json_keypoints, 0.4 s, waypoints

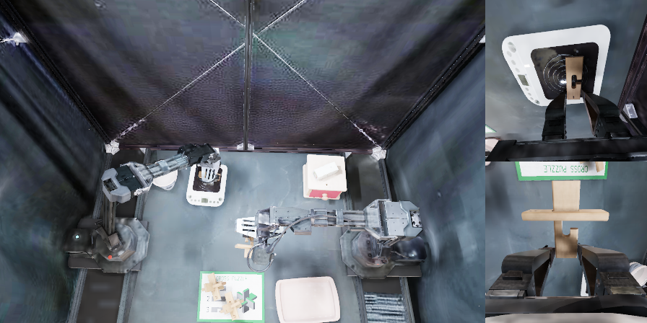R 17 -19 197, -3 27 -96, 4 96 27, 28. L 284 124 45, 1 -1 -100, 99 -11 1, 28. Camera -222 7 1257, 43 0 -90, 2 -100 1
{"right": {"points": [20.3, -52.3, 312.1, 16.3, -42.4, 190.2, 18.2, 3.5, 203.2]}, "left": {"points": [283.5, 125.4, 164.5, 308.2, 121.8, 44.7, 260.3, 126.9, 44.4]}}

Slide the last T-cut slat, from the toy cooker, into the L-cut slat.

{"right": {"points": [20.3, -52.2, 312.1, 16.7, -29.1, 194.0, 17.6, -9.9, 199.4]}, "left": {"points": [271.1, 135.3, 199.6, 288.0, 124.1, 80.9, 268.4, 127.9, 79.5]}}
